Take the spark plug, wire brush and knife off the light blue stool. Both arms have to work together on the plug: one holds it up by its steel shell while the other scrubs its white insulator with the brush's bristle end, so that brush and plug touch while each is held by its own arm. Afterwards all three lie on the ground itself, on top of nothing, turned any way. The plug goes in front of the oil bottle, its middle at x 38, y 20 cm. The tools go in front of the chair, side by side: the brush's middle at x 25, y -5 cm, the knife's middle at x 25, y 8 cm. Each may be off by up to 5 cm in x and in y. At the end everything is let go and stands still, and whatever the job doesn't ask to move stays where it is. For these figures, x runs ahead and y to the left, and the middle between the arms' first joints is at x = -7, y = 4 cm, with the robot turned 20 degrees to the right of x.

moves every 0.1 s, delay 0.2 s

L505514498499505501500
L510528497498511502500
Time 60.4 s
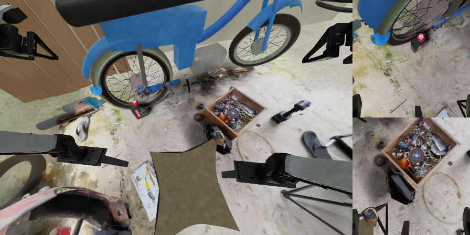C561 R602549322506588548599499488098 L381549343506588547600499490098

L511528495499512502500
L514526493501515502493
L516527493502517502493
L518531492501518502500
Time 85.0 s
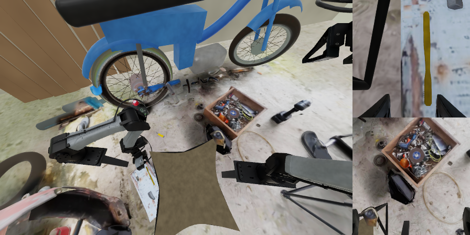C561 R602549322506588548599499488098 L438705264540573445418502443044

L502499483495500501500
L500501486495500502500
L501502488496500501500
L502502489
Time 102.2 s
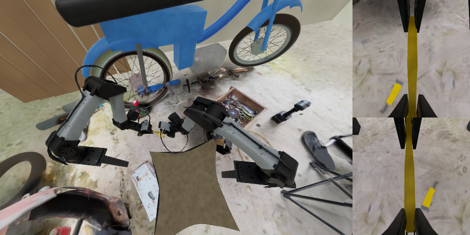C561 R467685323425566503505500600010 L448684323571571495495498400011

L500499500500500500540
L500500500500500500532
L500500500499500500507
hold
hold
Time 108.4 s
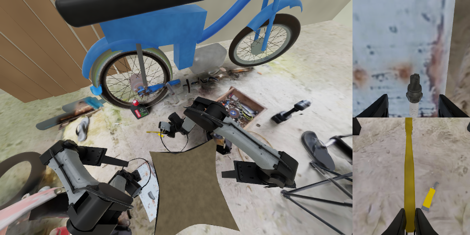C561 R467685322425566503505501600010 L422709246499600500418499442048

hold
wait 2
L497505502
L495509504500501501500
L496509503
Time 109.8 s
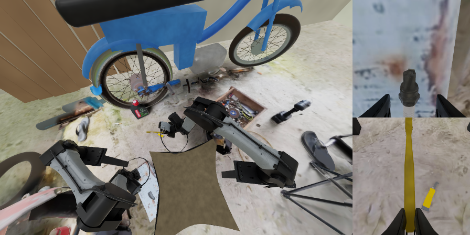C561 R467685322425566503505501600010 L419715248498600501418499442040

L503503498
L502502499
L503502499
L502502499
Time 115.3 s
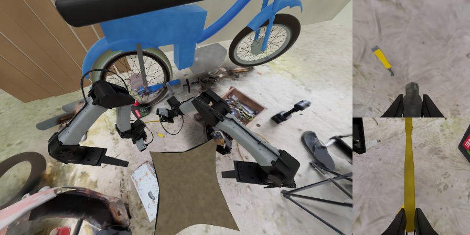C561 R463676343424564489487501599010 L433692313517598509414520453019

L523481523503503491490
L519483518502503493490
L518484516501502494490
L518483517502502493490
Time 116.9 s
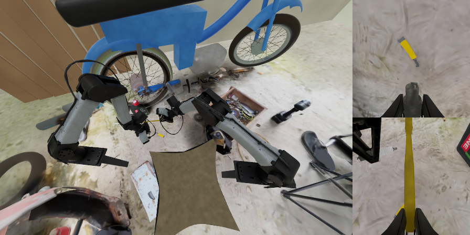C561 R463676343423563490487501599010 L441686324527596513414529458019

L502498501
hold
hold
hold
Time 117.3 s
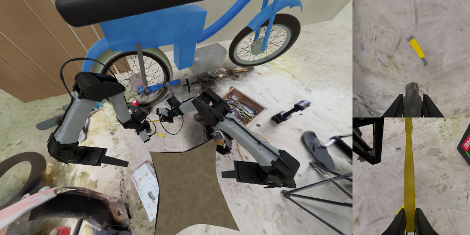C561 R463676343423563489487501599010 L443684325529595513415532458019

hold
R502501498500497500491
R504502495500495500491
R506504490500492499491
R506505486501490499491
R504506486502491497490
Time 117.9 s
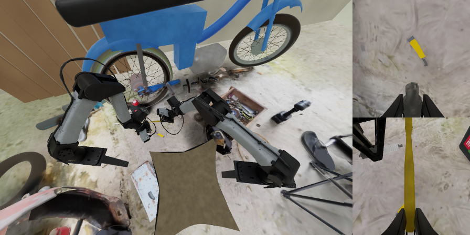C561 R464677342425565487485502599010 L443684325530595513415532459019

R502507487502493496491
R500507490503496495491
R498507493503498495490
R494506493503500495491
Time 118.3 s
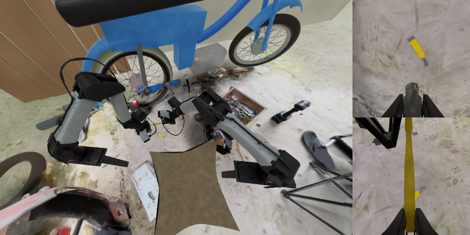C561 R467679339428568483479503598010 L443684325530595513415532459019

R490505491502500496490
R488504490501501497491
R487504490501501497490
R493504492501500497491
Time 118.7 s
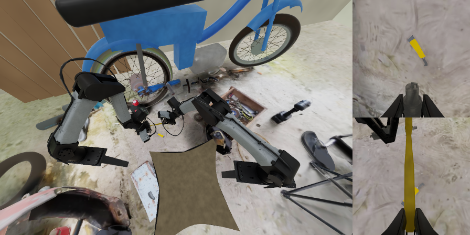C561 R467680339430569484480502598010 L443684325529595513415532458019

R499504496501499497490
R504504498501498498491
R508504500501497498491
R509504500501496498491
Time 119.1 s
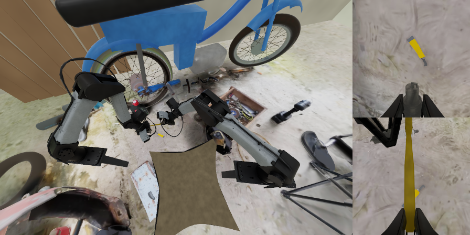C561 R466680338430570485480501598010 L443684325529595513415532458019

R509503500501496499491
R504503499501498498491
R499504497
R494504495501501497491
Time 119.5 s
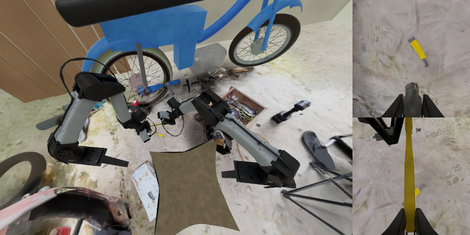C561 R467680338430569483477501597010 L443684325530594512415533459019

R490504493501503496491
R490505493501504496491
R489505492501504495491
R495505493500502495491
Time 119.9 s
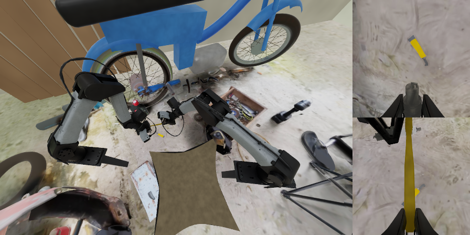C561 R466680339430569485479500598010 L443684326529595513415532458019

R501505496500500496491
R506505498500499497490
R509505501500498497490
R510505501501497497490
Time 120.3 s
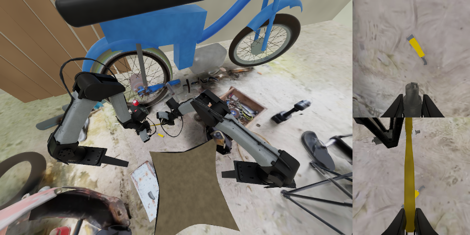C561 R465680338430570485480501598010 L443684326529595513415532458019

R511504501501497498490
R505504500502498497491
R501505498501500497491
R495505496501502496490
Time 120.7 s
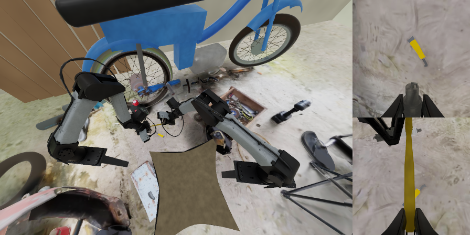C561 R467680338430569483477501597010 L443684325530595512415532458019

R493506494501503495491
R494506495501503495491
R492506494501503495491
R490506493501503495491
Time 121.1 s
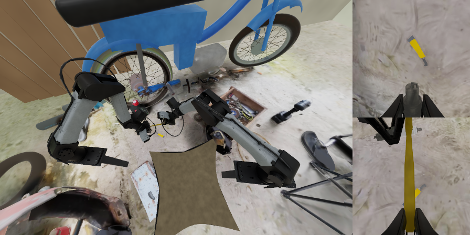C561 R466680338430570483479502598010 L443684326529595513415532458019

R494506494502502496491
R498506496502500496491
R502506498502499496491 L502500499
R503506498501499496491 L502500499
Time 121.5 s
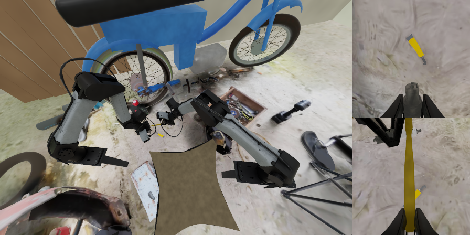C561 R465680338430570484480502598010 L442684326529595513415532458019

R502505499502500496491
R501505499502500497491
R501506498502500496490
R502506498501500496491
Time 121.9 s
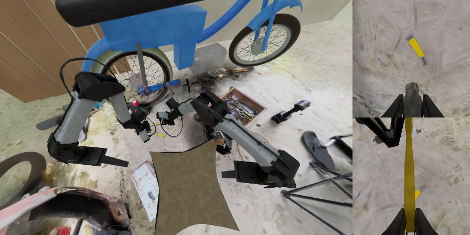C561 R465680338430570484480502598010 L442684325529595513415532458019

R502506498501500496490
R501505499502500497490
R501505499502500497490
R501505499502500497490
R501505499
R501505499
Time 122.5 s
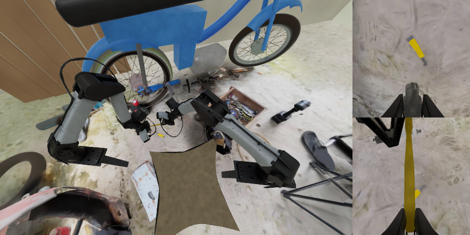C561 R465680338431570484479501598010 L443684325529595513415532458019

R501505499
R501504499
R501504499
R501504499
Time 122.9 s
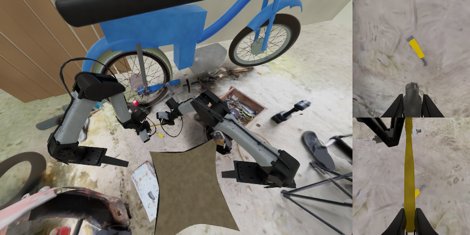C561 R465680338431571484479501598010 L443684325529595513415532458019

R501504499
R503500503500501501490
R504496507499500504490
R513492516497499508490
R521488525496498512490
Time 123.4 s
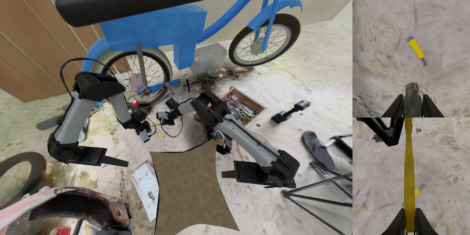C561 R465680338431571485479500598010 L443684325529595513415532458019

R528494529496500511490
R533502532497502508490 L496501498
R531505528497502507490 L496501498
R518512517498504506490 L493505502498497503490
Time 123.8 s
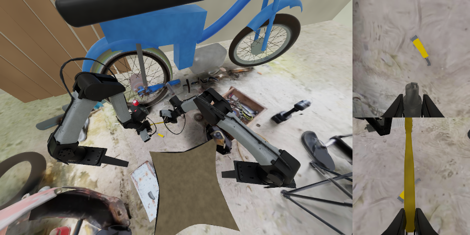C561 R474682345431571486481502598010 L444684326531594514415534459019

R506516510499507505490 L490509507498494504490
R502520505498510504490 L489511513498492504490
R505526497495513502490 L483518518497488505490
R507532490493515501490 L476525518495486507490
